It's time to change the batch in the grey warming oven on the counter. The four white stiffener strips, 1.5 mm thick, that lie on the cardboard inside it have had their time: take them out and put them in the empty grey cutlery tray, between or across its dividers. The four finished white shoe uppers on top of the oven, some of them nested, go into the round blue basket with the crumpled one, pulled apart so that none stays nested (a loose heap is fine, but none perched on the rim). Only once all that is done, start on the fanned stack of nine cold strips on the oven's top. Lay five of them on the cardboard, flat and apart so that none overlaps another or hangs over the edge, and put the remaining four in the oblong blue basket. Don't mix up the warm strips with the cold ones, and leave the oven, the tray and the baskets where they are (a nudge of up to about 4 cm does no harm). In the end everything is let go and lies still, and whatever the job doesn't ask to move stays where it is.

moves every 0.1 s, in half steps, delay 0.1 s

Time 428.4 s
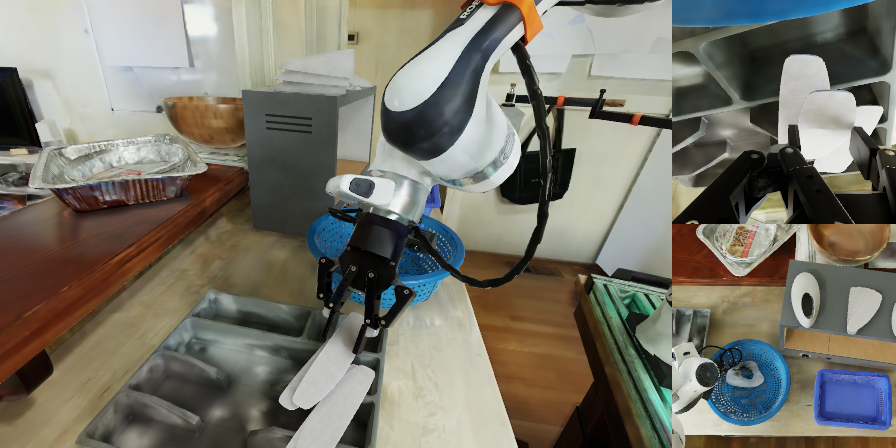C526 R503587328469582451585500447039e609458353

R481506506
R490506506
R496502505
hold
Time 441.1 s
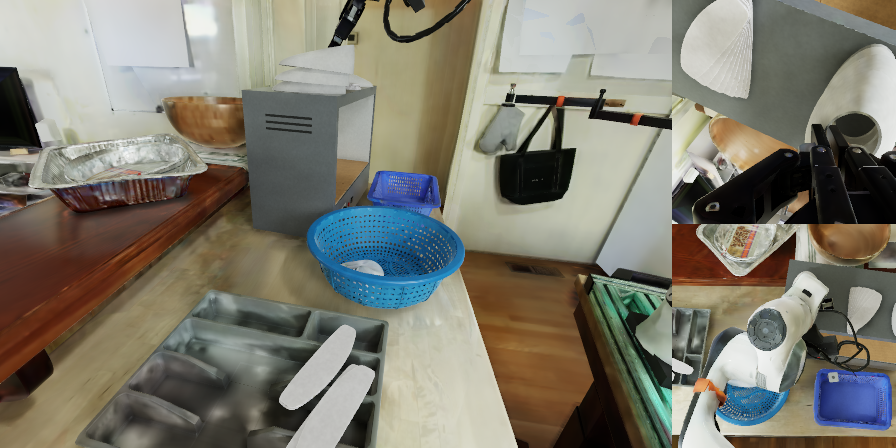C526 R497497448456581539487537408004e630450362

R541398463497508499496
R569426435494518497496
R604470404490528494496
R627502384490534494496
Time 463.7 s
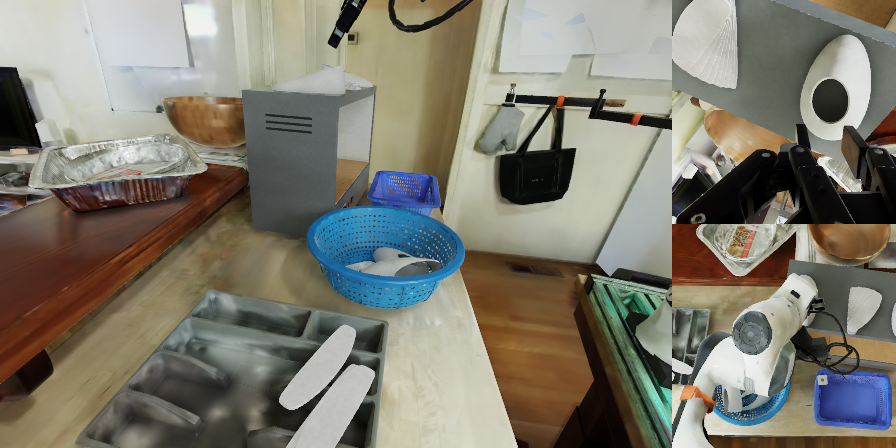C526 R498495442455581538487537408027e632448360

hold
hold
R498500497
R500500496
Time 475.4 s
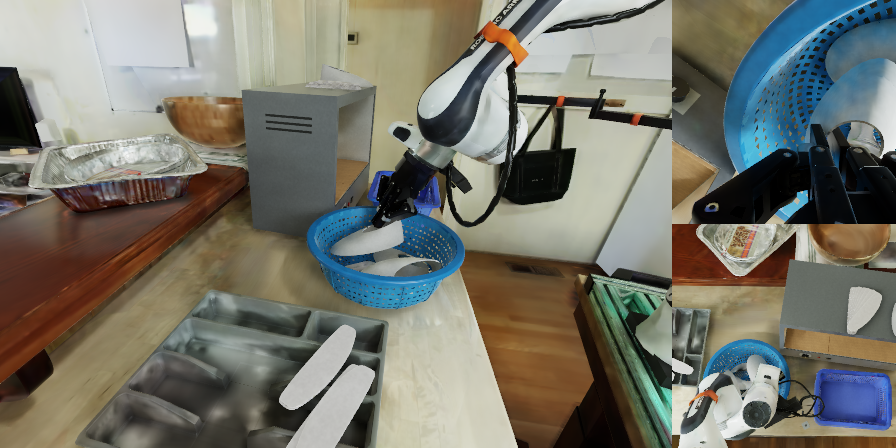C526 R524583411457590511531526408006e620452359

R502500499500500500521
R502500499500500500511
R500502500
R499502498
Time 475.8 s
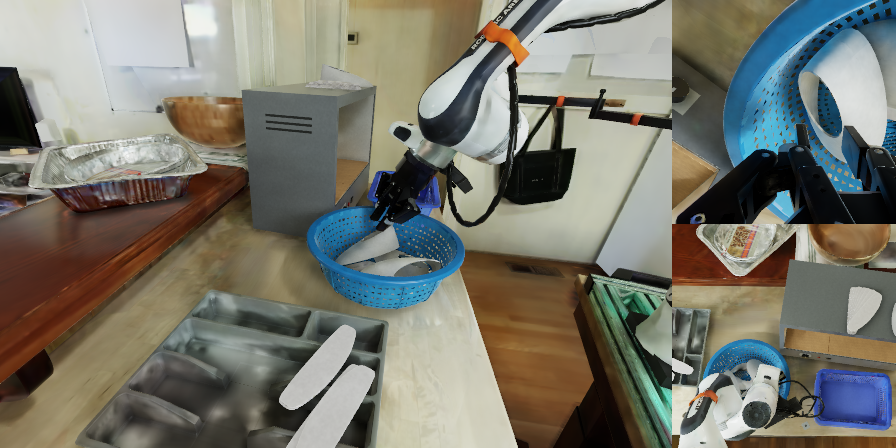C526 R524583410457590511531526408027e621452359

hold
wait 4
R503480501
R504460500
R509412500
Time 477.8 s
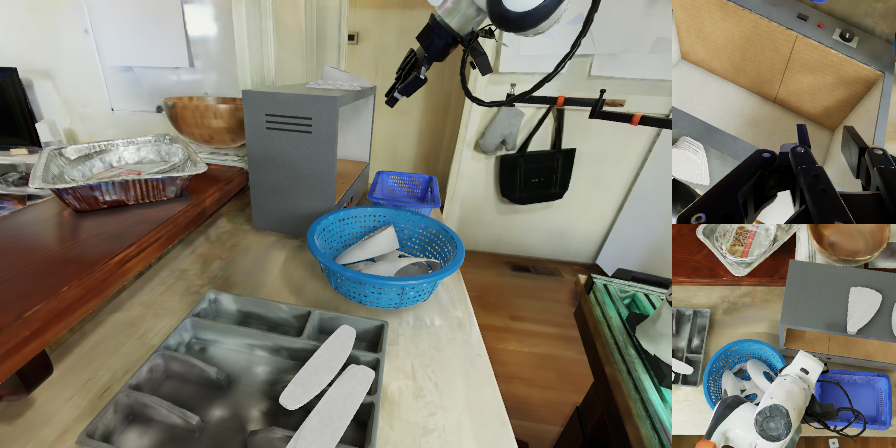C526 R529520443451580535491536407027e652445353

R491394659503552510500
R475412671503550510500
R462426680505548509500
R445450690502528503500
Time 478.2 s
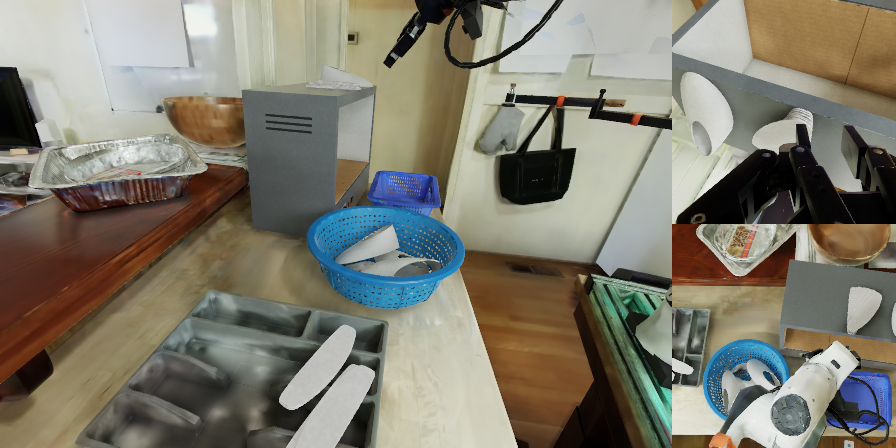C526 R529502463454574548468537413027e647446356

R432468695500510500500
R417488699498496497500
R409504697499488494500
R409514680501486493500
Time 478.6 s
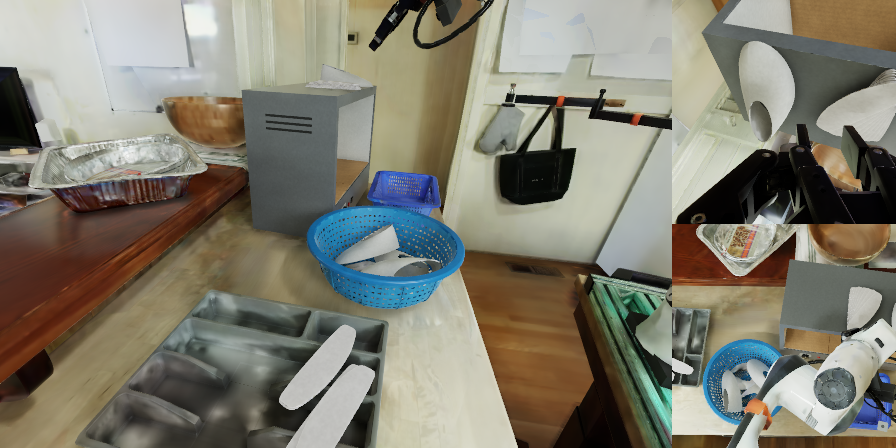C526 R522494486453572551462536415027e633450367

R411520663501486493500
R421520632501488493500
R432516610499490494500
R450512581500492496500
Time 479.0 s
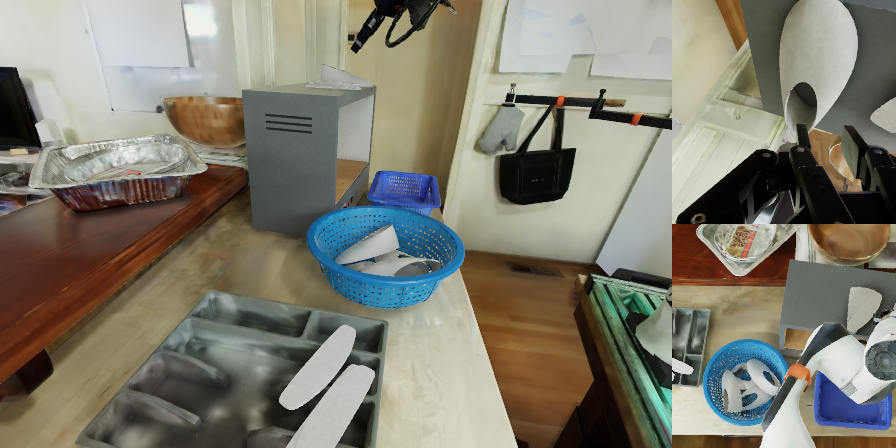C526 R512496506452573549468537413027e619461383

R464508562498494497500
R477508541
R486510528
R492510518
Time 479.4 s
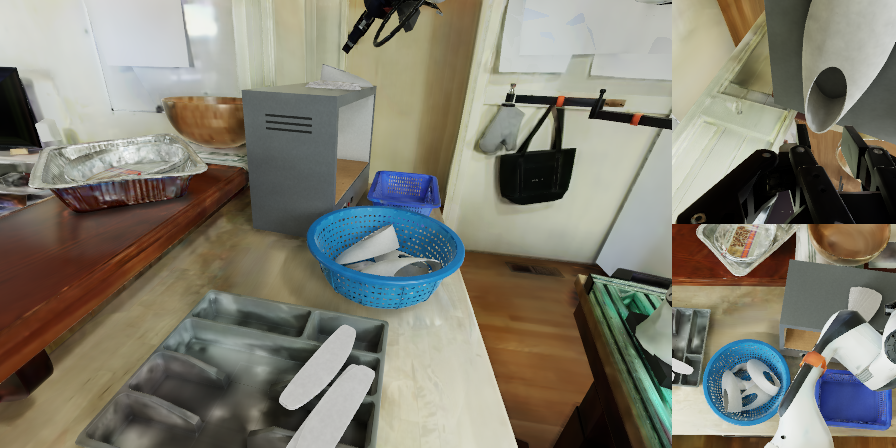C526 R507496513451573548470537412027e614468390

R496514514
R498516513
R500518512
R500514512
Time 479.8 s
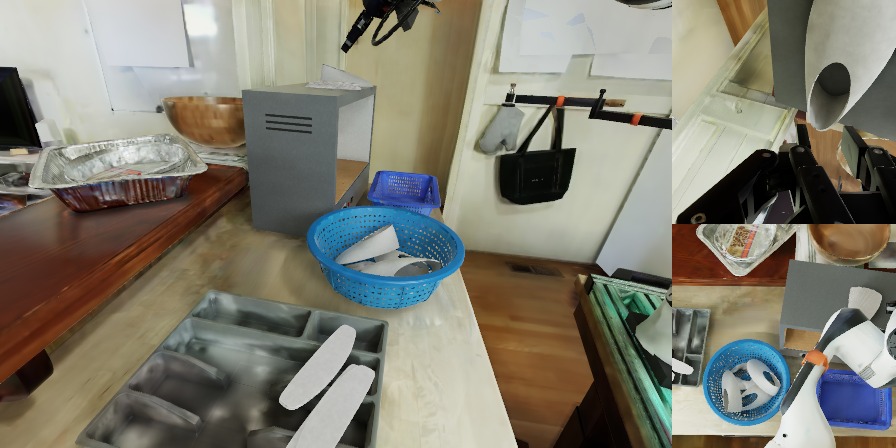C526 R507496514451573547470537412027e613470392

R499508510
R498502505
hold
R501496497
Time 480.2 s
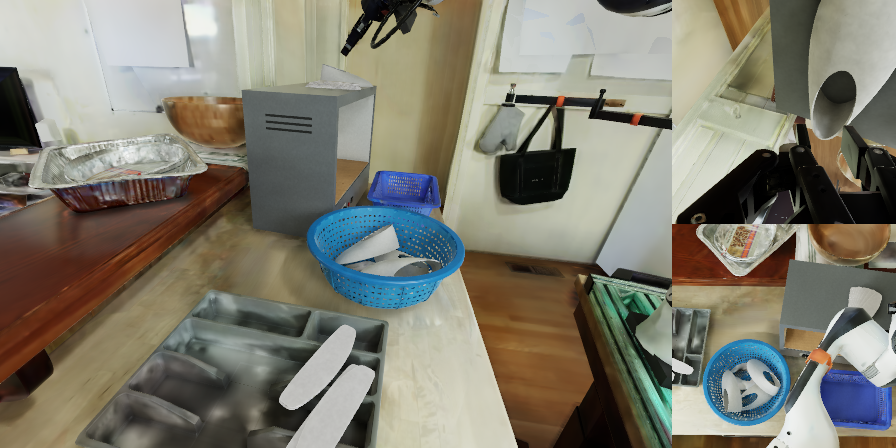C526 R507497516451574546471536412027e612472393

R501498497
R502500496
R502500496
R502502496
R502502496
R502502496
R502502496
R502502496
R502502496
R502502496
R502500496
hold
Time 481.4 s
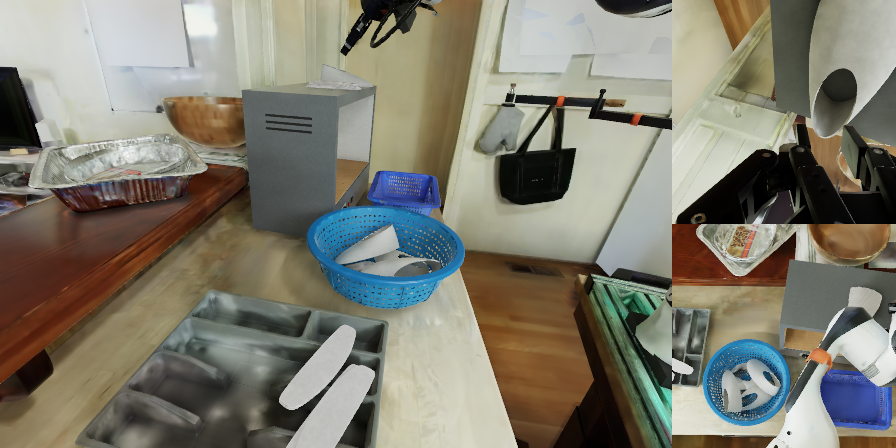C526 R506497516451574546471536411027e612472394

R502498496
R502498496
R491508505
R481520515
R467536528
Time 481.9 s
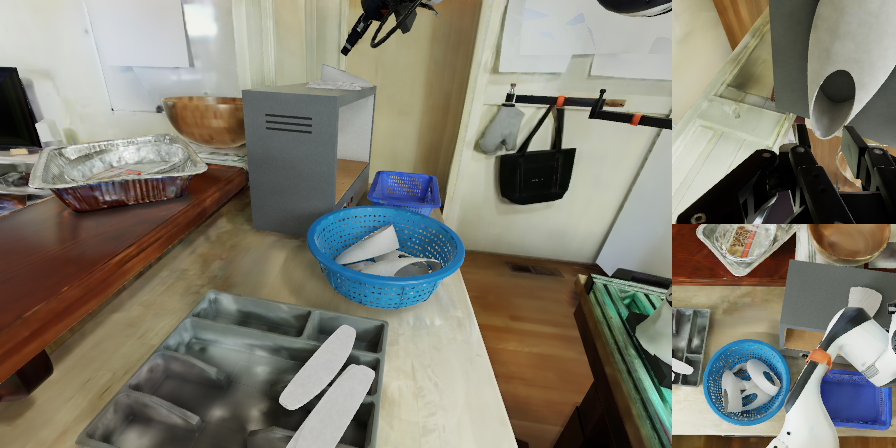C526 R506497515451574546471536411027e611472394

R455550542
R455554546
R459552549
R470544545
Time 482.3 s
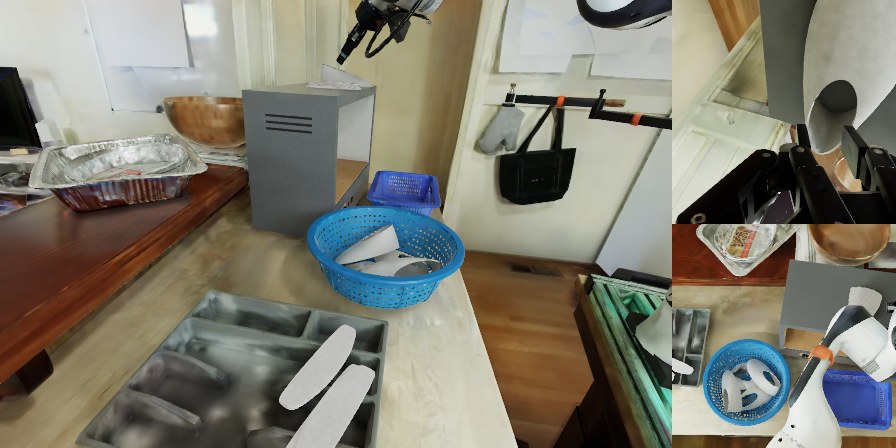C526 R503504518452575545472536411027e609477396

R482536540
R488522535502504503500
R490512527503502505500
R488502523503502505500
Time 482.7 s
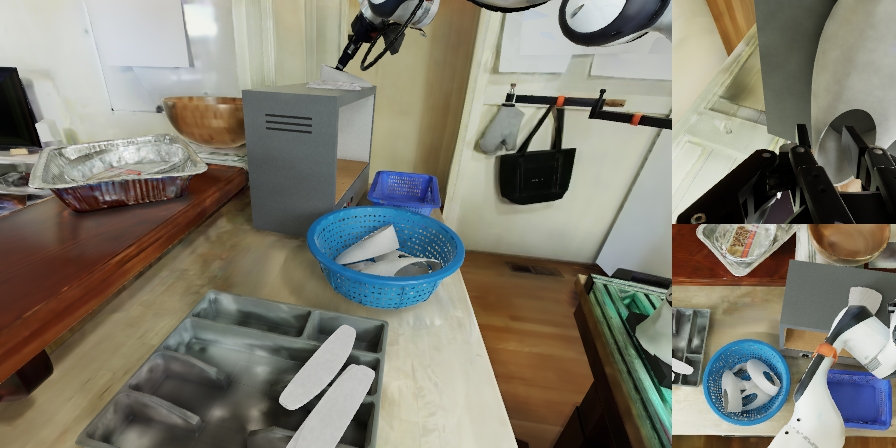C526 R502510521453576545472536411027e607482399

R488498519503502505500
R488496519503502505500
R488498519503502505500
R488498519503502505500
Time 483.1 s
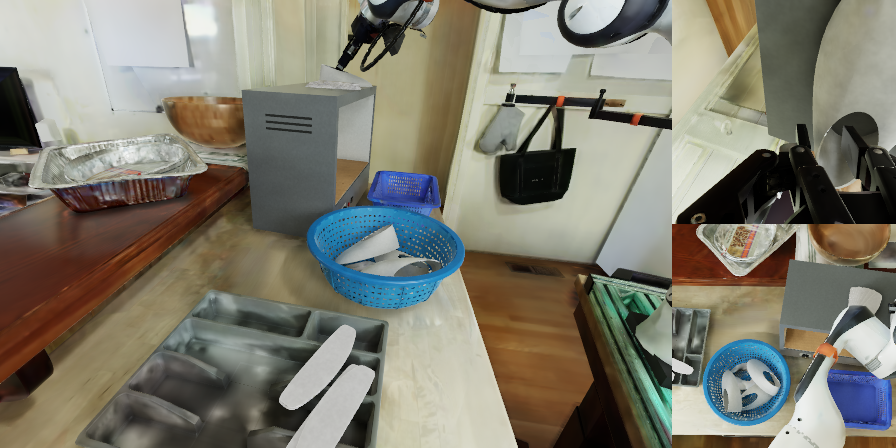C526 R502511521453576545472536411027e607482400

R488498519503502505500
R490492515505502504500
R492488509
R493486504
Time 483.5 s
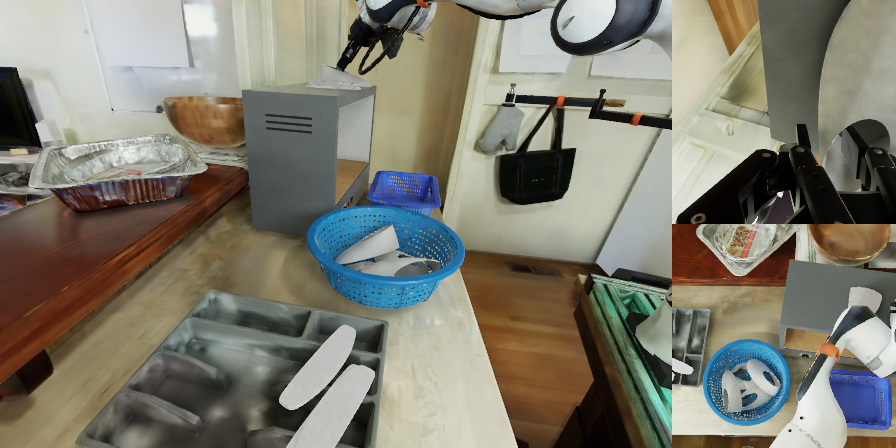C526 R501512523452575546471536411027e606485401

R498488501
R499492498
hold
hold
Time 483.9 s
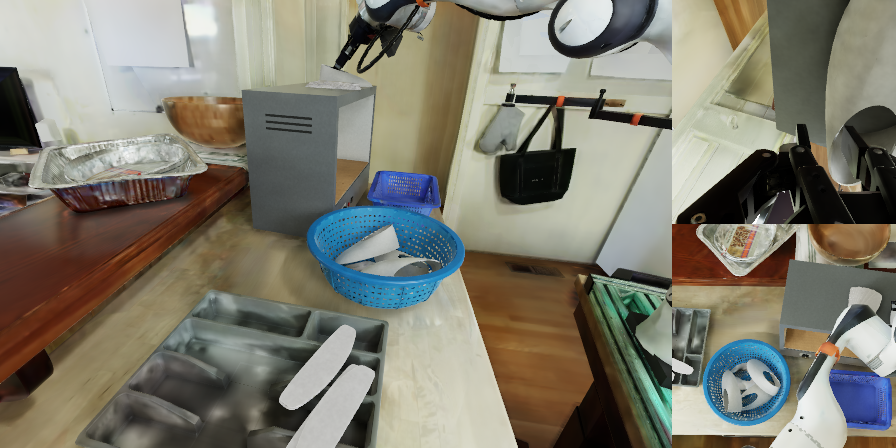C526 R500510524451574547471537412027e605486401

R501504497
R501504497
R501504497
R501504497
R501502497
R503502498
R503502498
R504502500
R504502500
hold
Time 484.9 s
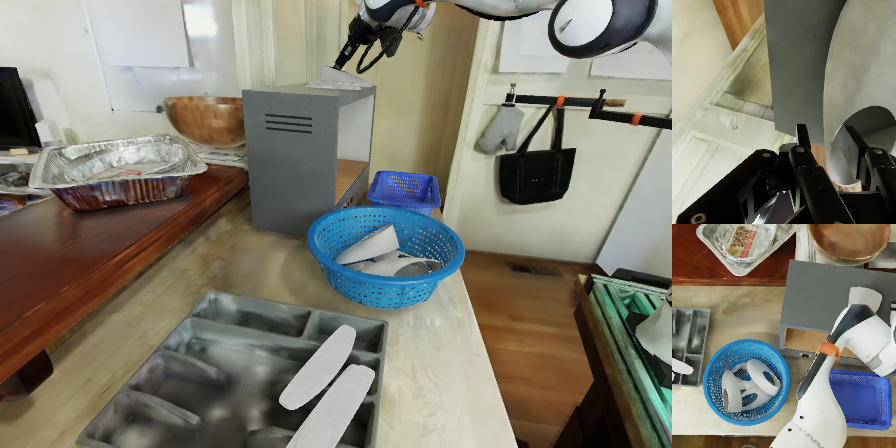C526 R500511523451574547471537412027e605486401

hold
R503498498
R503498498
R503496498500500500473
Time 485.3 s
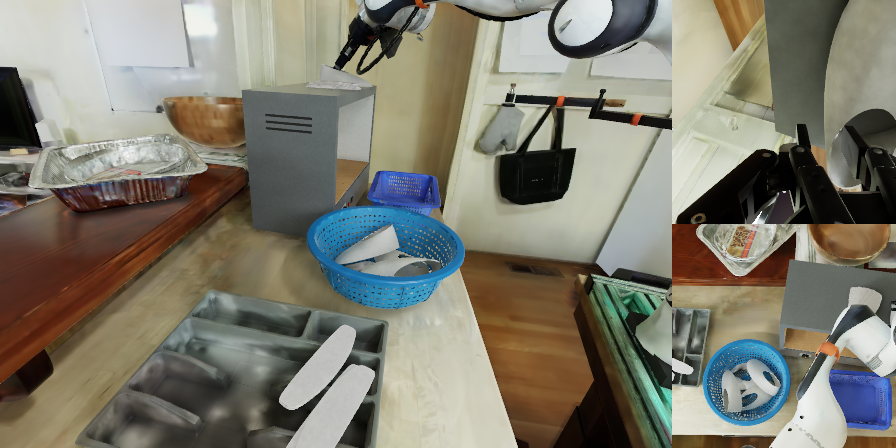C526 R500511524451574547471537412027e605486401

R503496498500500500473
R502498496499500498476
R501498497499500498486
R501500497499500498494
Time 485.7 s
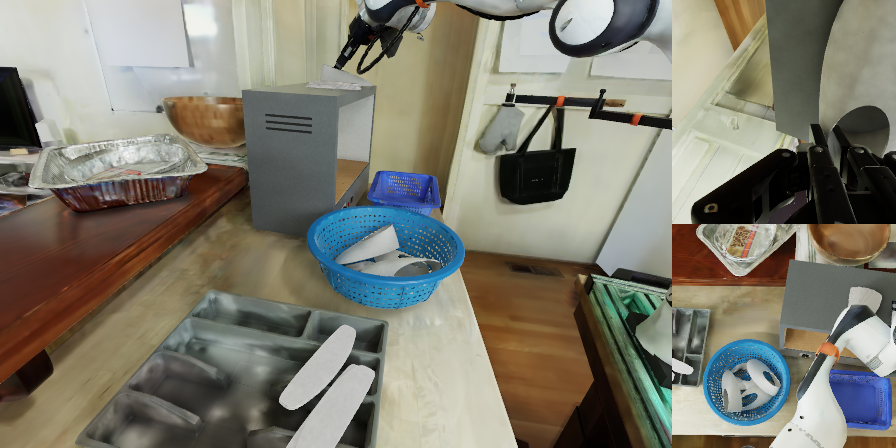C526 R500510523452573547470537412006e605485401

R502500499497500499494
R502500499497500499494
hold
hold
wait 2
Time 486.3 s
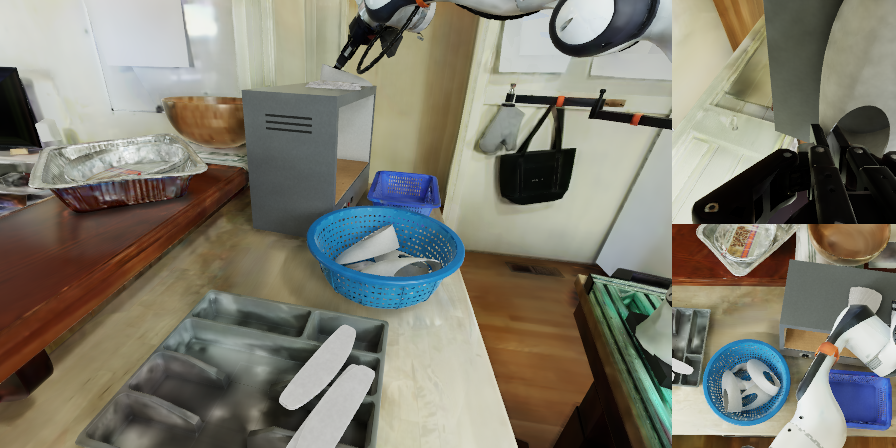C526 R500511523452574547471537412006e605485401

hold
hold
hold
hold
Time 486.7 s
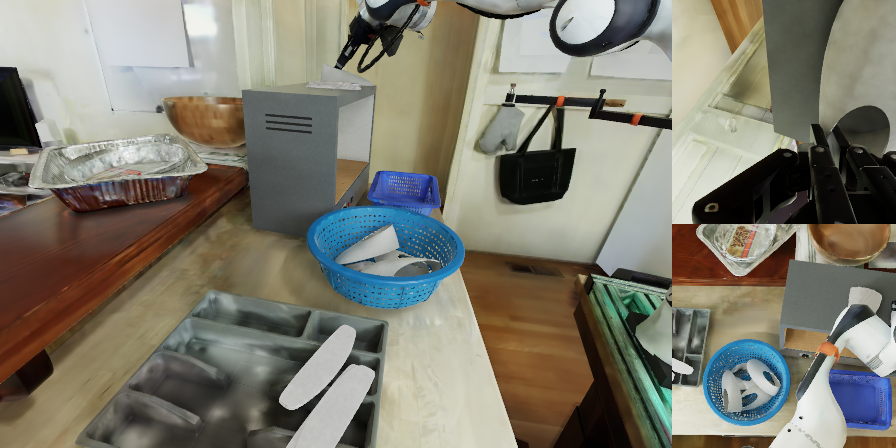C526 R500510523452575546471536412005e606485401

R498500504
R498502504
R498502504
R498502504
R497504502
R497504502
R496502500
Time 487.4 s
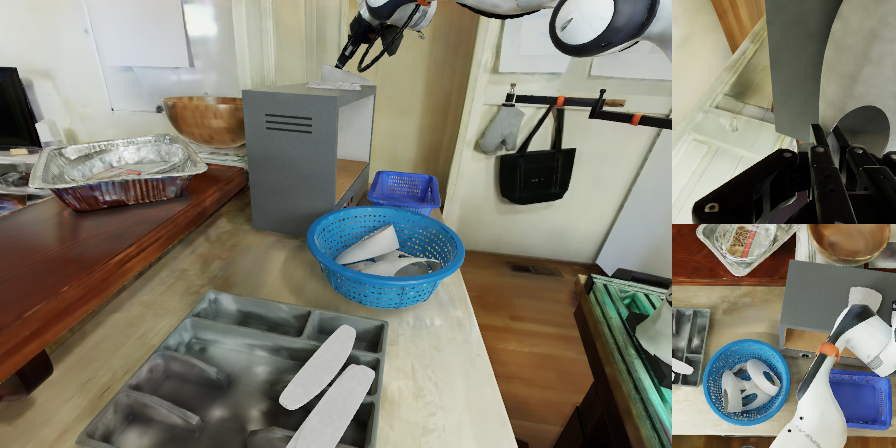C526 R501510523452575547471536412005e606485401

hold
hold
hold
hold
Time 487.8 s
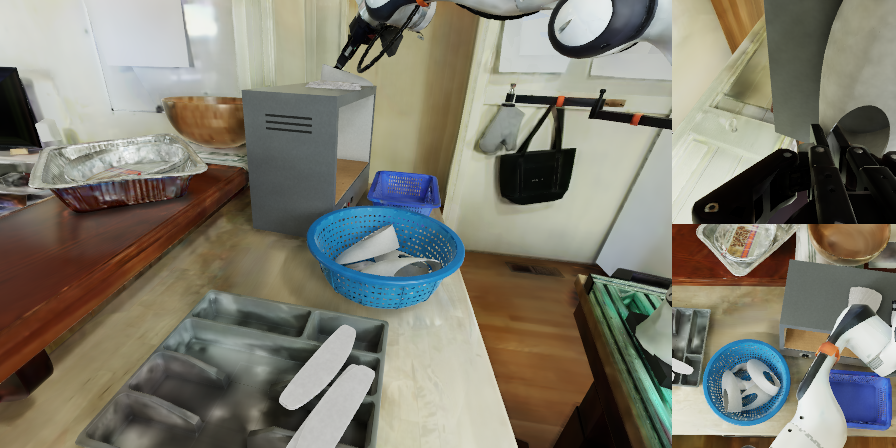C526 R500511523452574547471536412005e605486401

hold
R503480498
R508460498
R515436489
R524422482
R539432455498500497495
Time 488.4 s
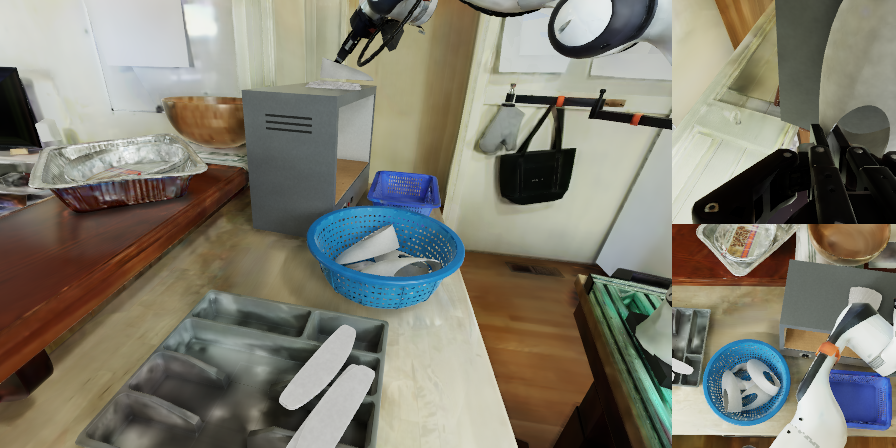C526 R500505523451573547470537412005e606485401

R553446431496500493495
R570474393491498489495
R585496362491498484495
R601510334490496483495
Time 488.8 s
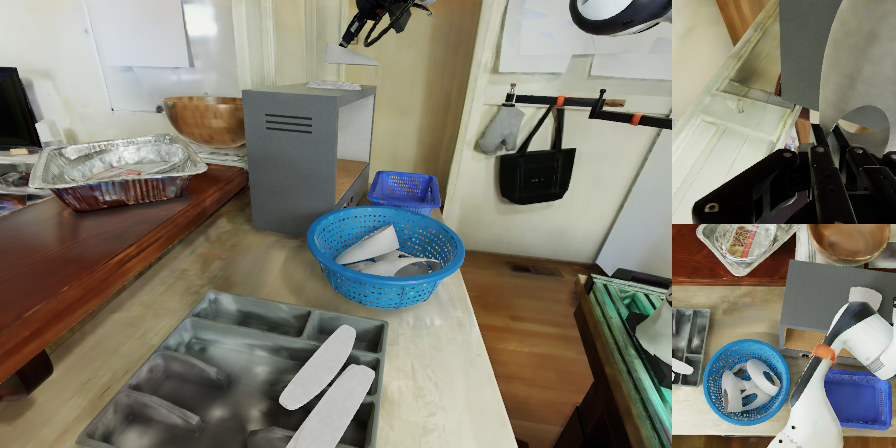C526 R504496517451574546471536411005e610476395

R617522314492496482495
R629550298488498479495
R636584287484498477495
R626622281482498476495
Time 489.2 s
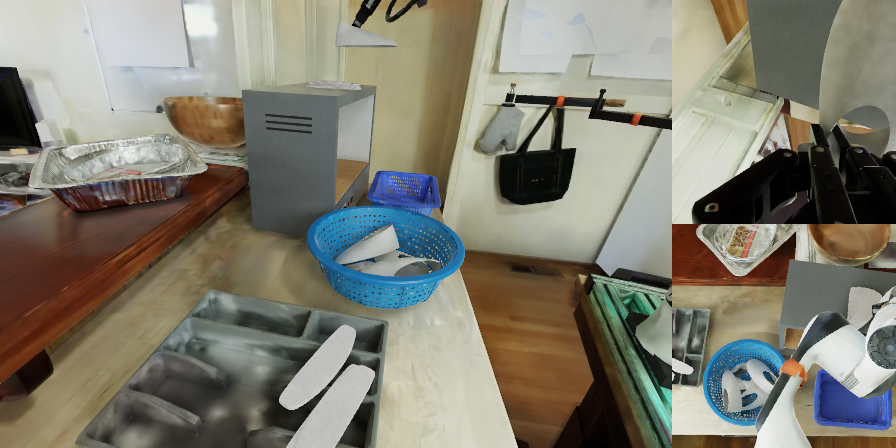C526 R512486497452576545474537411005e621458379

R614636279484498477495
R587632285489490481495
R564608289495484487495
R538602299497480490495
